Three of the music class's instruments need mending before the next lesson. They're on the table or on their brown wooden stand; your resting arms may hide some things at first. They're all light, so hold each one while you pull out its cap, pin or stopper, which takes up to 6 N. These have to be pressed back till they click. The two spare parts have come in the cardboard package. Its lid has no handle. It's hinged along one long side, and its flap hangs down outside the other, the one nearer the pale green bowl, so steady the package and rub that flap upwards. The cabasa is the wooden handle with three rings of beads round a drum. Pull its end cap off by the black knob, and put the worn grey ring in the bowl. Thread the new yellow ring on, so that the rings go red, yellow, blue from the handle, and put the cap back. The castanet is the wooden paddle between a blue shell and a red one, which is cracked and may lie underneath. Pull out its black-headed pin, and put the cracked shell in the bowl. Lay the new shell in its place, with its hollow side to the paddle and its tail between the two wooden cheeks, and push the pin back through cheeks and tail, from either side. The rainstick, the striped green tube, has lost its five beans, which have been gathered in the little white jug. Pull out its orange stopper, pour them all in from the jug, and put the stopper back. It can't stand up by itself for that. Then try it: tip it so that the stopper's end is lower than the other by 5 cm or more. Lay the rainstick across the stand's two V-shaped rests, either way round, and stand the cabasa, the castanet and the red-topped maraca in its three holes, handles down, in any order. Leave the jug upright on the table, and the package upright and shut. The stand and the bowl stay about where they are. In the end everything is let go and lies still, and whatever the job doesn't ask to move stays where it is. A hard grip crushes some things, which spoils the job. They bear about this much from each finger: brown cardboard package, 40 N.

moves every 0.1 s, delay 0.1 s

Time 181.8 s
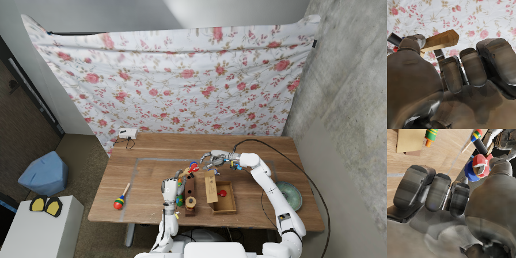C547 R518750412425549455524457413049e616748329 L489760403532539586448431550017e434771263

R492495506495501502500 L499498499
R494495505496501502500 L499498499
R494497504496501502500 L500498500
R494497504497501502500 L500498500
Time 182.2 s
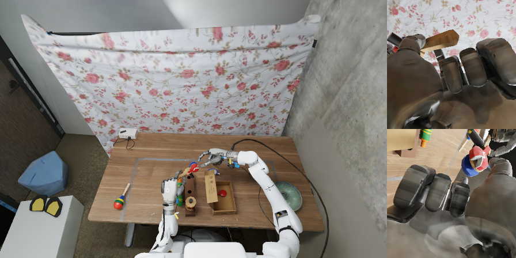C547 R515748414423544454523452415049e613748332 L489760402531539586448431550017e434770263

R494497504497501502500 L500498500
R495497504496501502500
R498498503
hold
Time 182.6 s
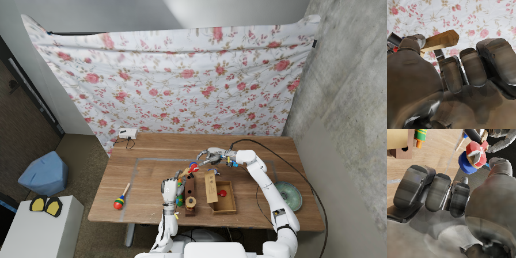C547 R513747415422540453524449417049e611748333 L489760402531539587448431550017e433770263

hold
hold
hold
R499509497498502506516
R498517495497504511516
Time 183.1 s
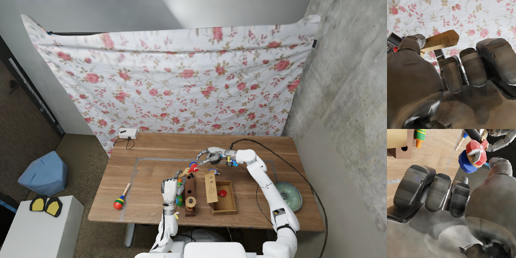C547 R513747415421539453524449417052e611748333 L489759402531539587448431550017e433770263

R500519494497504508509
R495513493498502503500
R491504494
R489503494
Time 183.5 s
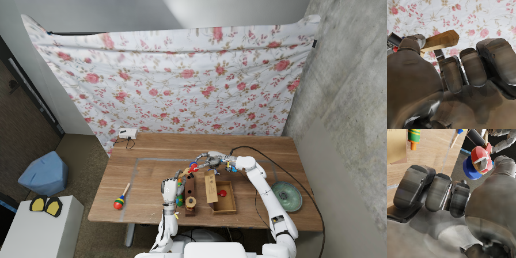C547 R512752413416531455525449418064e610754327 L489759402531539587448431550017e433770263

R492505495
R493504496
R493504496
R493504496
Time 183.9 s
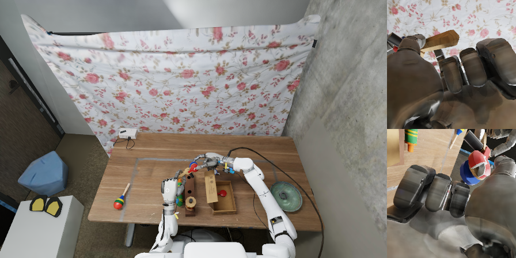C547 R509752412416531455525449418064e609756327 L489759402531539587448431550017e433770263

R493504495
R494504496
R495503497
R498502499500500500460
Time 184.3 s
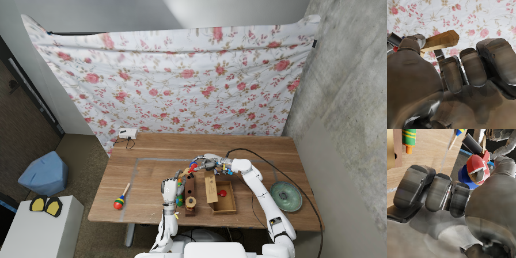C547 R506753411416531455525449418064e608756326 L489759402531539587448431550017e433770263

R499501499500500500460
R500501499500500500460
R500501499500500500472
R500501500500500500472
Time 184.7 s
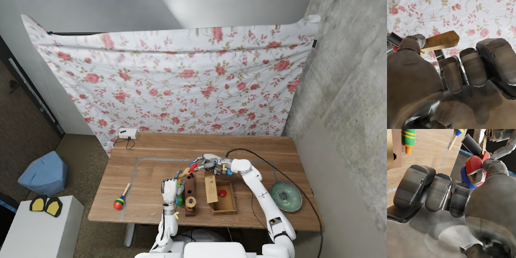C547 R506753410416531455525449418031e608757326 L489759402531539587448431550017e433770263

R500501500500500500472
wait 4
L500500500500500500518
L500500500500500500518
L500500500500500500515
hold
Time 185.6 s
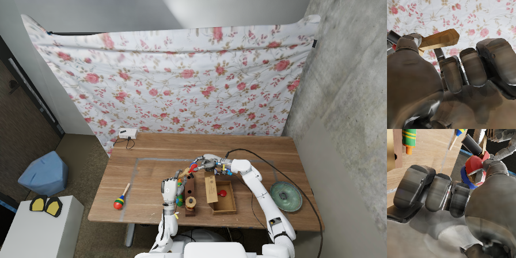C547 R506754410416531455525449418031e608757326 L489759402531539587448431550028e433770263

hold
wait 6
L495495488
L491490476
R503500496506496498490 L490490474497503500500
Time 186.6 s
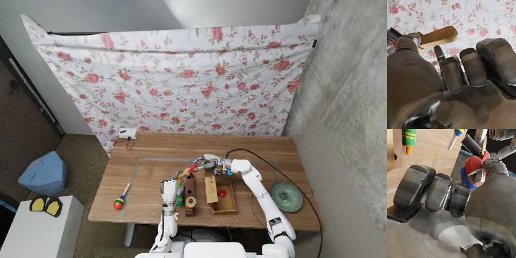C547 R506754410416531455525449418030e608757326 L488758400532538587448430550029e432769261

R507500493513491496490 L490493478493507500500
R509503492516490494490 L492496488490511500500
R509504493516491494490 L495499495489514500500
R508503492516490494490 L495499500489514501500
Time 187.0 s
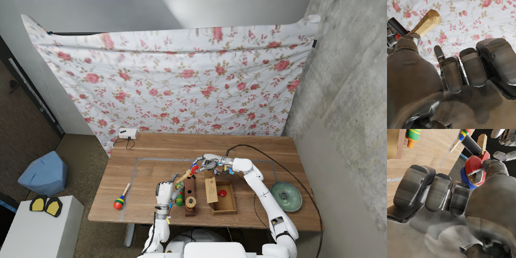C547 R508753407423543452533463413030e610755326 L486756393542547577454438564029e422760254

R507502492515490494490 L495499501489514502500
R505501493515490494490 L495498501489515501500
R504501493516490494490 L495499502489515501500
R502501493516490495490 L493500503489514502500
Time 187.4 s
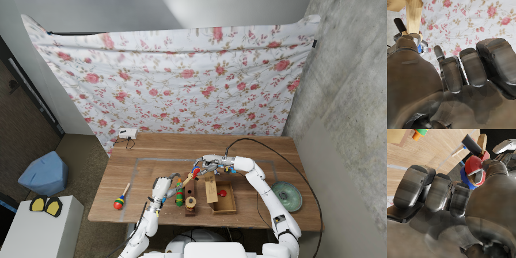C547 R510753404434559453544480413030e612752328 L486757392558559556469452582029e411752257

R500501493516491495490 L493500504489514502500
R498501493516491494490 L493499504489514501500
R496501492516490494490 L493500505489514501500
R494501492516490495490 L494500505489514501505
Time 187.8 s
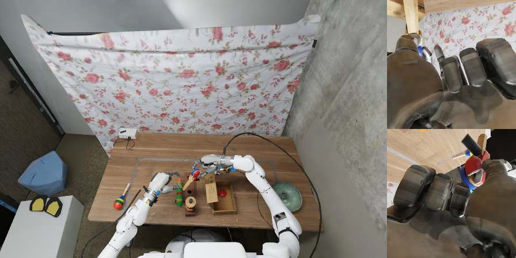C547 R509753400445574461555497417030e613750330 L484759392567567531488468594029e404745265

R492501492516490495490 L494500506489514501505
R488501491516490495490 L495501506489515501500
R486501491516490495490 L496502505489515501500
R484502490516489495490 L496502505488514501500
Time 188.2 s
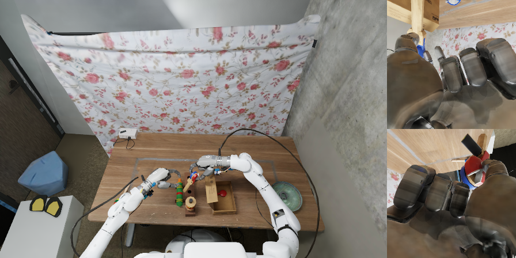C547 R506754397456585472567510426030e611748333 L483759393571570504509484598033e399739278

R483502489516489495490 L496502505488514500500
R482502490515490496490 L496502505489514500500
R484502491513492496490 L497502506491512500500
R486502492510493497490 L499500506493509500500
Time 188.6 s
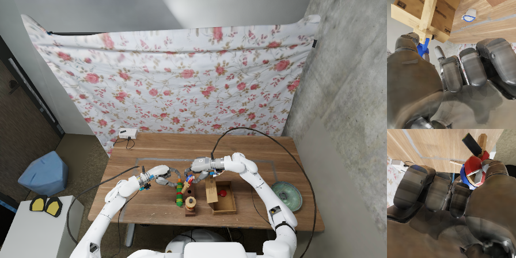C547 R500756393465593486577520440030e608747336 L482761393569569478529501596033e398737292

R489501493508494498490 L500499505494507500500
R491501495506496499490 L500499504496505500500
R492501496505497499490 L500499503497504499500
R492502495505496499490 L501500502496505499500
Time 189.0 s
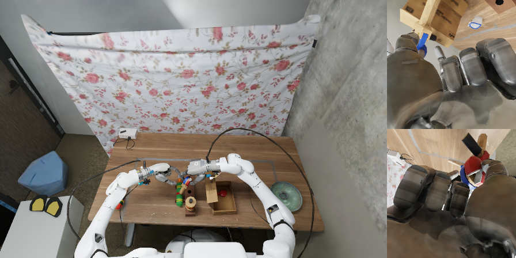C547 R497757391469595493582523447029e606746338 L481761394567567466538509592033e401739301

R492501495506496499490 L501501502496505500500
R492501496505497499490 L501500502496505500500
R495500497503498499490 L501499502498503499500
R497500498 L501500502
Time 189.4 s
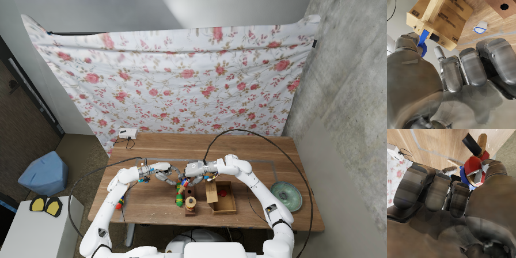C547 R494758390471596499585525453029e605746339 L481761394564564458544513589033e403740306

hold
hold
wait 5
L504506495499498499500
L508511491499497498500
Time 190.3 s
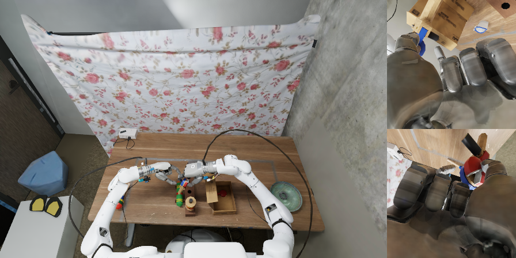C547 R494758389471596499585525453029e605746339 L481761394565564458544513589033e404741306

L507513489
L506510491
L506507494500499500500
L506506495
